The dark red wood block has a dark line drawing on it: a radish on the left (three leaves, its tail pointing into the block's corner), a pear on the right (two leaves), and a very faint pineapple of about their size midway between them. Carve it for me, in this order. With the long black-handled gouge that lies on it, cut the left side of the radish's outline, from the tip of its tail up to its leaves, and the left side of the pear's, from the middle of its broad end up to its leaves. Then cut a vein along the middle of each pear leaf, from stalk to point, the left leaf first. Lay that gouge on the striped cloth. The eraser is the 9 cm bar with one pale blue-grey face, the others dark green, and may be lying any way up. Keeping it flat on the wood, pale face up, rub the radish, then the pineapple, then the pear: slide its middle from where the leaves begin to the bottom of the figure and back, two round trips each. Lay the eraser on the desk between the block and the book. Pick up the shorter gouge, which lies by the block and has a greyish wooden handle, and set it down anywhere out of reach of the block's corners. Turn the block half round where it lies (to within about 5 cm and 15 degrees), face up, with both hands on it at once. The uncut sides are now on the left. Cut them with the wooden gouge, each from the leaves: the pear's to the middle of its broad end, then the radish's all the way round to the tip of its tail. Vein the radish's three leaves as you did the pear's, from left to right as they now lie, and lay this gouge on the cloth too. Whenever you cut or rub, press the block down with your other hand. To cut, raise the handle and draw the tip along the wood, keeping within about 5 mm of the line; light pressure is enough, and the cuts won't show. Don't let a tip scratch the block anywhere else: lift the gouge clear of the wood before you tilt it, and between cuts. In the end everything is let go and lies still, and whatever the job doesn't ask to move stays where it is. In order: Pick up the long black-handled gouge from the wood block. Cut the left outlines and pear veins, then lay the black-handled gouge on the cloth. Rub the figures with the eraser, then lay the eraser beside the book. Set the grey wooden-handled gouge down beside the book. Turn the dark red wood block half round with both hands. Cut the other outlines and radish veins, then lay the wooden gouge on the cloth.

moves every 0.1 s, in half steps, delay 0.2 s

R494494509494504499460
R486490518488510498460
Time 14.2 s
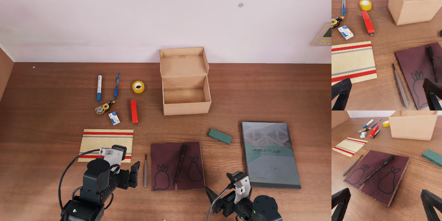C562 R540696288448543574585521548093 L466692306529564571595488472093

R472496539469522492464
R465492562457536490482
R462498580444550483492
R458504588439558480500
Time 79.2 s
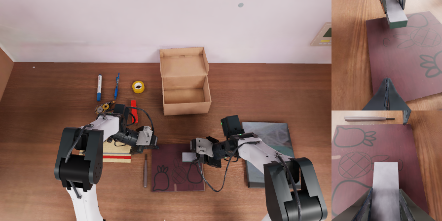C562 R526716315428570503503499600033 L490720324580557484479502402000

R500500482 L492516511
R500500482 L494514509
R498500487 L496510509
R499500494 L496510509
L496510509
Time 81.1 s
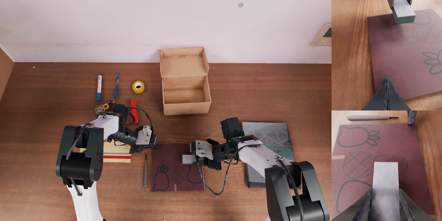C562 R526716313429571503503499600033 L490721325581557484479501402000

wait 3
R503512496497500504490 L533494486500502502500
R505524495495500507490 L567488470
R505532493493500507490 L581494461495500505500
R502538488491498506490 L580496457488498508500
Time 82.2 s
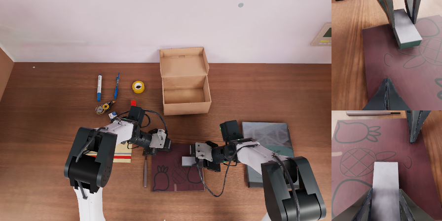C562 R525721312428570503503499600033 L502723323580557483477503403000

R507522467493500493490 L467576461483496533500
R508522440491500494490 L467576461485498534500
R511522400489500494490 L467576461485498534500
R512522376487500493490 L467576461483496533500
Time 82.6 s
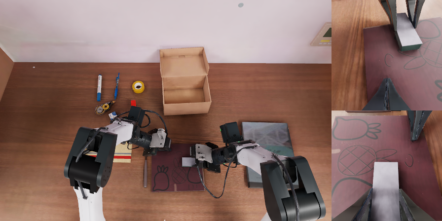C562 R526722311428570504503497600033 L502723323581557483479501402000

R512520386487502493490 L467576463485498534500
R512520407487502493490 L467576463488500532500
R511512478495504495490 L467576463487498534500
R509504536500504498490 L468576463485496534500
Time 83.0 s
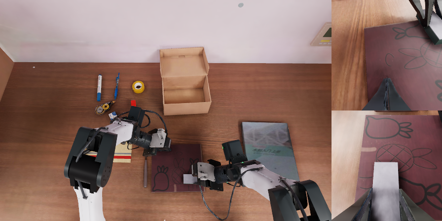C562 R526722295428570503502498600033 L502723323581556483479501402000

R506504573 L467576463487498534500
R504506595 L467576463489500535500
R504508603 L467576463487498534500
R505510597 L467576463485496534500
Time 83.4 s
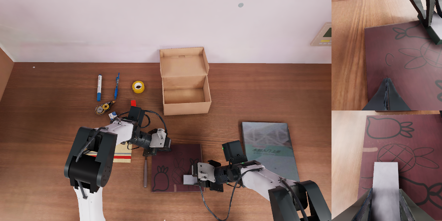C562 R526722297428570503503499600033 L502723323581556483479501402000

R507510579 L467576463487498534500
R508510563 L467576463489500535500
R507516497497498495490 L467576463487498534500
R503520444491498494490 L465576462485496536500
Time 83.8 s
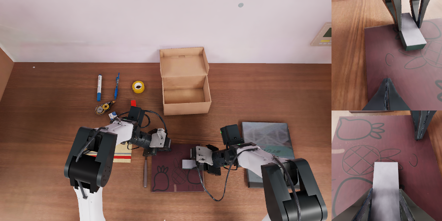C562 R526722310428569503504499600033 L502723323581556483479501402000

R508520400491498494490 L465576462487498534500
R513520372489498494490 L467576463489500535500
R512520386487500493490 L467576463487498534500
R511520411489502494490 L467576463485496536500
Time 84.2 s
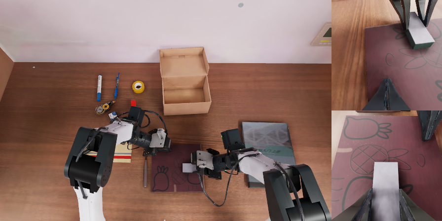C562 R526722303428569503503498600033 L502723323581556483479500402000

R510512480497504495490 L467576463487498534500
R510504534501504496490 L464576464489500535500
R507504571 L464576464487498534500
R504506595 L466576465487496536500
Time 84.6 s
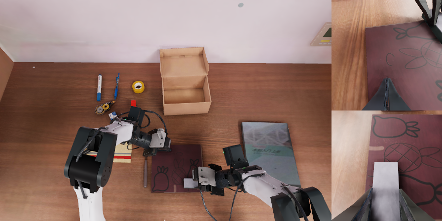C562 R527722292428569502502499600033 L502723323581556483479500402000

R505508601 L466576465489498535500
R505508597 L467576463489500535500
R505508578 L467576463487498534500
R508510565 L467576463485496536500
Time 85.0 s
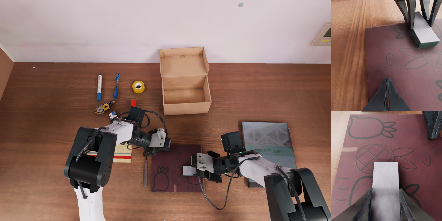C562 R526722305429570503503499600033 L502723323581556483479500402000

R501482537502500500490 L467576463487498534500
R494454521503498505490 L467576463489500535500
R520452510501520504490 L485512485498500518500
R549450512504540503490 L503448507506498503500
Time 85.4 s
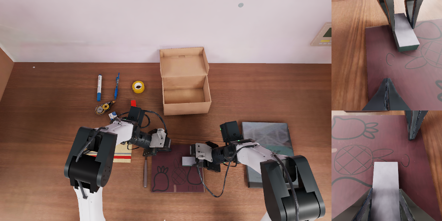C562 R526721312429570503503499600033 L502723323581556483479500402000

R582472506496568501490 L483416513502492511540
R601498506489588502490 L463388523503488517540
R611512507485600501490 L417402537495476536523
R615514506481604504490 L375436547486466552500
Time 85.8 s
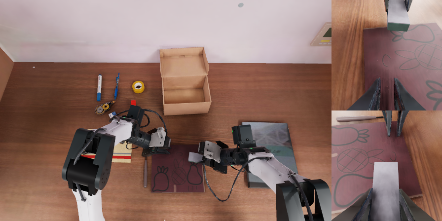C562 R533714313430568522524493597033 L501718321579558481480495402028

R617514509481606504490 L346482545473460564500
R620514509483608505490 L337510541466460571500
R603538506483594505490 L348516537466462567500
R589558503483580505490 L357522533467466565500
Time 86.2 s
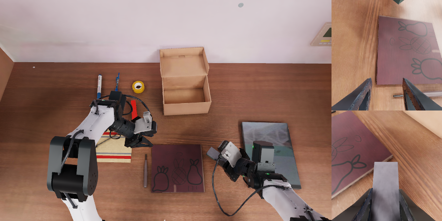C562 R550714313449567553569495573033 L482706328568572485500479402040

R556568495481552504490 L390516521474474552500
R533568490481528502490 L415512518482480541500
R518552493487514502490 L442510507486486530500
R513538494492508500490 L453510501488488522500
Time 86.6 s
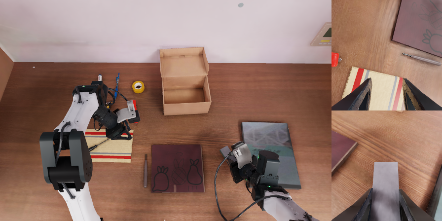C562 R560720314468568566589499545033 L463707334549585482523467408040

R513526496492508498490 L470508496491492517500
R513516498492506498490 L484504497494496511500
R511510504496506497520 L502496490498502510500
R509504508498504498520 L511488484502504509500
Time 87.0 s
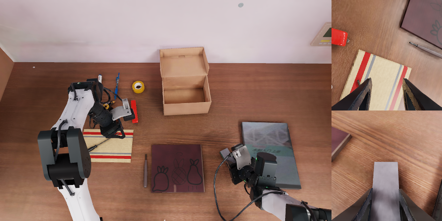C562 R560724313469569565590501543033 L457708335544588480530465411040

R510500512498504498518 L509490485502504509500
R509494516500504498500 L507490485501502506500
R511476518 L503486486503502507500
R510456522503504496500 L500486488503500507500
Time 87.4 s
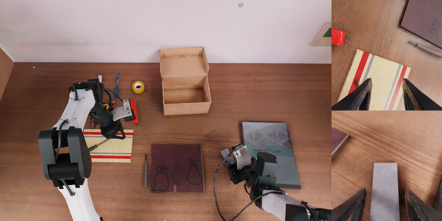C562 R560724314469569565591500542052 L457708334543588479530465411040

R489420522501506494476 L500486488503500507500
R468396518497510493476 L500486488503500507500
R411422507480520490489 L500486488503500507500
R367460500464532485500 L500486488503500507500
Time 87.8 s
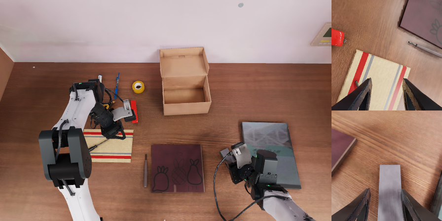C562 R558718312469573561590502543034 L458708334543588479530465411040

R347494490452544483500 L500486490503500507500
R351502493453558479500 L500484490503500507500
R346496496455562481500 L500484490503500507500
R331492497456562483500 L500484490503500507500
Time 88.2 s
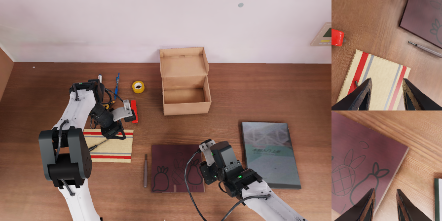C562 R530712306475588540590505544029 L458708334543588479530465411040

R324492494460558488500 L500484490503500507500
R319496489462554488500 L502484490503500507500
R343496488467548491500 L502488492503500507500
R362500487471542494500 L501494494
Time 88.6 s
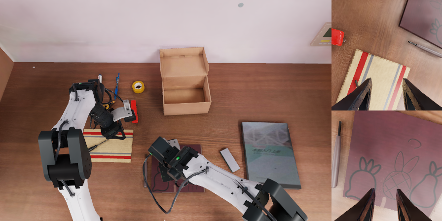C562 R501710301495599515597502523029 L458708334542589480530465411040

R406508492480532496500 L500500492
R435520497488522500500 L499500494
R471526494493514496500 L501500494
R487528495495510495500 L501500494
